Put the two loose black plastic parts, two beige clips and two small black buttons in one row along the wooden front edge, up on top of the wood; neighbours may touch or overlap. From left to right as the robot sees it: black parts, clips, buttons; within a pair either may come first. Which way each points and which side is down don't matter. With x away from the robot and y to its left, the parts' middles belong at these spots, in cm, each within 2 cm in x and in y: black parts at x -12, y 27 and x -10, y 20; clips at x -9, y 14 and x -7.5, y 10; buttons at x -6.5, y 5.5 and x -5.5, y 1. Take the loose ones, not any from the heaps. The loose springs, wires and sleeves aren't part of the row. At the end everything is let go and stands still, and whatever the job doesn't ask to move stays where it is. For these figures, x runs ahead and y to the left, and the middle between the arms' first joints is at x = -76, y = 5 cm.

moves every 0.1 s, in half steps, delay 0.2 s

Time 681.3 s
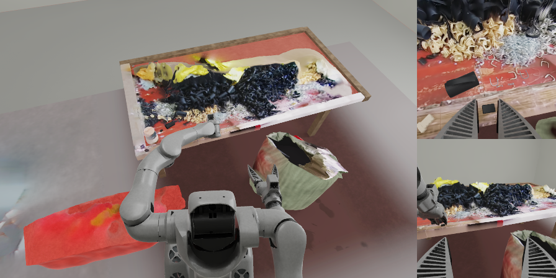C557 R568774389497534594600502502119e550729227 L502820473494585552599500511032e463701372

L439446509502494502500
L411434512502488502500
L381438516504482502500
L363446517506480502500
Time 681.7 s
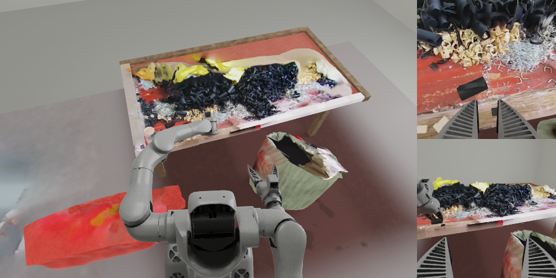C557 R568774389497534594600502502119e550729227 L495813473493585552599500513032e455696374

L353464515506476502500
L349474516506472502500
L349492514506472502500
L351502515508472502500
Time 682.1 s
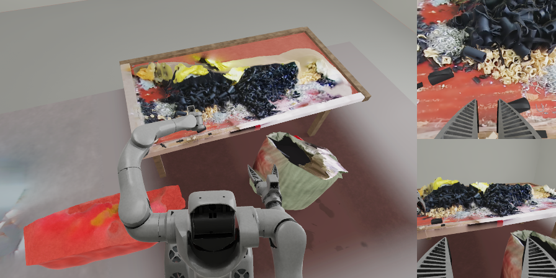C557 R568774389497534594600502502119e550729227 L466804477483582554596501529032e437689375

L355518515508472504500
L359532513506472504500
L385544510504476502500
L411552510504480502500
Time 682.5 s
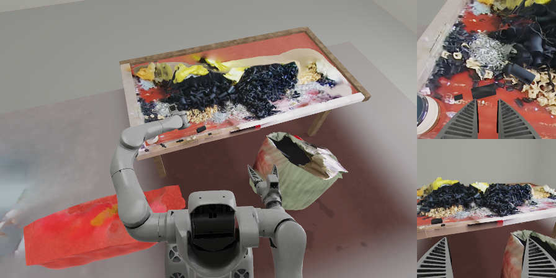C557 R568774389497534594600502502119e550729227 L438806480471579554588501547032e429691374

L444548503502486502500
L466542500502490502500
L482530499500494500500
L490524498500494500500
